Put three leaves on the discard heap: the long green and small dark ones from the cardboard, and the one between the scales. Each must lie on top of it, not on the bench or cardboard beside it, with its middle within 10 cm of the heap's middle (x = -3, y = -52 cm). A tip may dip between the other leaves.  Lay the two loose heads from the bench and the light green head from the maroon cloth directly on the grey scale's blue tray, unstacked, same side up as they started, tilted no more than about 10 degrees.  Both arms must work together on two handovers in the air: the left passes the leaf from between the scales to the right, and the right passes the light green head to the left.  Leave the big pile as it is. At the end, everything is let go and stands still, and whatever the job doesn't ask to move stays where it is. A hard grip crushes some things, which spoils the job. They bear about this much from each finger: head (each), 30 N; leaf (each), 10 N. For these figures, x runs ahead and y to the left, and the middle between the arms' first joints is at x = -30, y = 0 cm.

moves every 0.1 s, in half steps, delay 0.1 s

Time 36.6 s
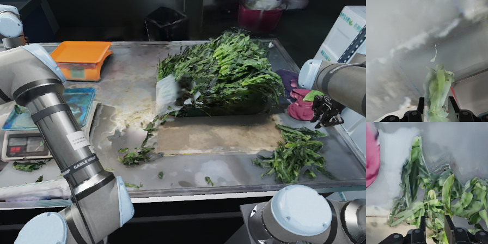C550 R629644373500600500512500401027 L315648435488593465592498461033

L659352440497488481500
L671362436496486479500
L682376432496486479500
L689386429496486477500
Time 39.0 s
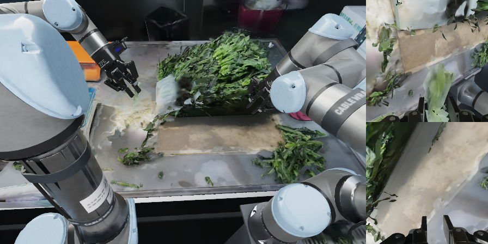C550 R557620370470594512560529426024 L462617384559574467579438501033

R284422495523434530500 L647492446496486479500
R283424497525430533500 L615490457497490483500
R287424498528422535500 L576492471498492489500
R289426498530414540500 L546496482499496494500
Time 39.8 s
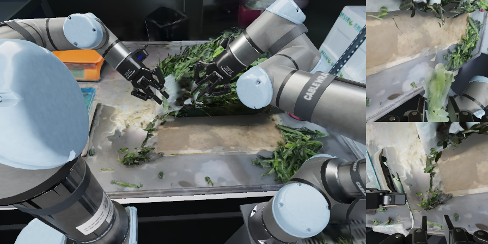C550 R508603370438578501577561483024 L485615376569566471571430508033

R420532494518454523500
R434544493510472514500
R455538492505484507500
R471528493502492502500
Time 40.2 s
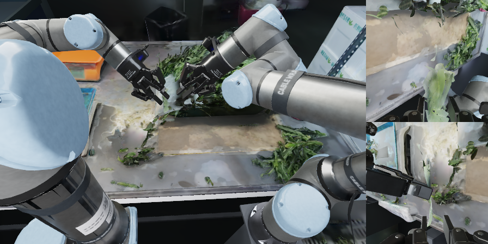C550 R497604370430571493571570506024 L486615375569566471571430508033

R485518495
R492512497
R496508497
R498506498
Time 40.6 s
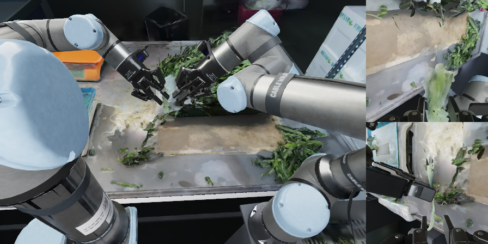C550 R495607369430571492570571508024 L486615375569566471571430508033

R498504498
hold
hold
hold
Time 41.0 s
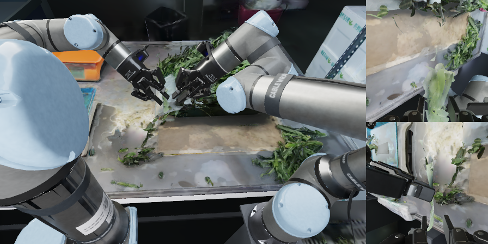C550 R495607369430571491570571508024 L485615375569566471571430508033

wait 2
R488514498
R474530496
R459546493
R446556493
R448552493
R454546494
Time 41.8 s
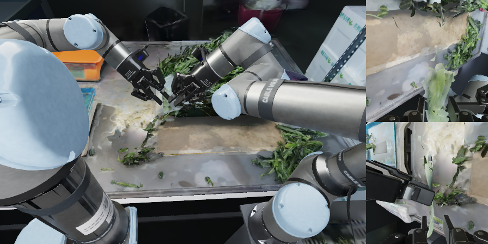C550 R490612368430571491570571508024 L485615375569566471571430508033

R466534496500500500492
R476524496500500500492
R484516497500500500492
R492508499
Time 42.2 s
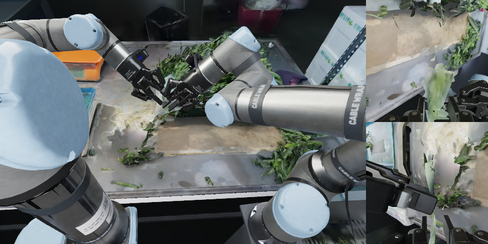C550 R486617368430571491570571508022 L485615375569566471571430508033

R496504499
hold
hold
hold
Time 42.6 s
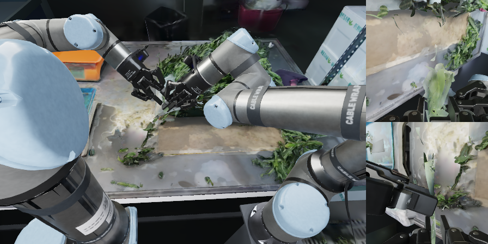C550 R485617368430571491570571508016 L485615375569566471571430508033

R500500500500500500491
R500500500500500500491
R500500500500500500491
hold
hold
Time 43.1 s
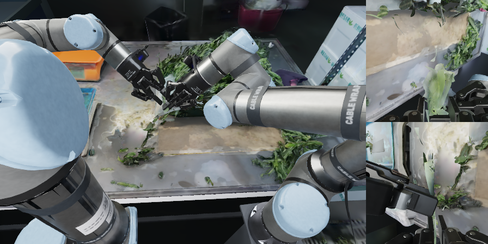C550 R485617368430571491570571508009 L485615375569566471571430508033

hold
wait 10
L500500500500500500509
L500500500500500500509
L500500500500500500509
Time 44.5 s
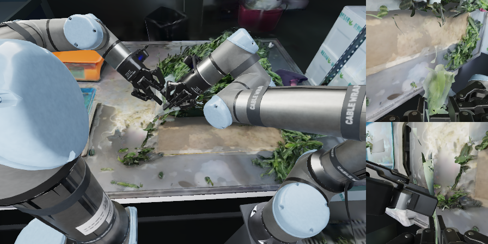C550 R485617368430571491570571508007 L485615375569566471571430508033

L500500500500500500509
hold
hold
hold
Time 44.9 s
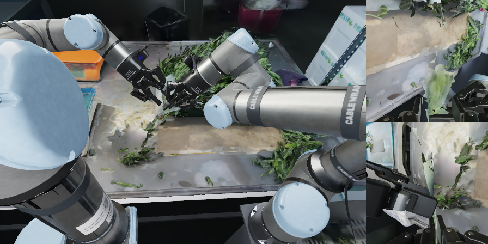C550 R485618368430571491570571508007 L485615375569566471571430508042

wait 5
L482482509
L465466516
L436440528506508503500
L415422536509516506500
R517518493 L421446521524540514519
R537536484 L434474505539560521519
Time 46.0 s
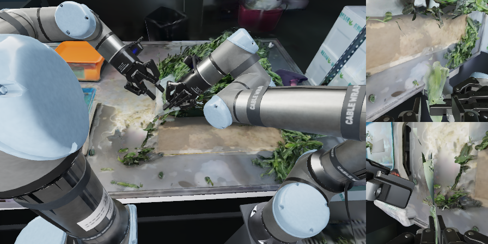C550 R485618368430571491570570508007 L479609378568567470571430505042

R584552472502486500500 L445522476550576527519
R627560461504474501500 L451560453555588532519
R666552456504456499500 L447598430561592533510
R695542453507444497500 L442628413561596535500
